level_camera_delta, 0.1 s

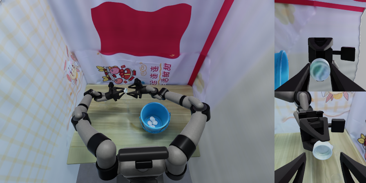R -63 896 591, -95 28 14, 15 0 99, 54. L -100 907 598, 94 -25 22, -27 -96 5, 31. Camera 1179, 0 84 54, 100 1 0

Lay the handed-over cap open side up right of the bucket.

R490501499500500500496 L500500500500500500489
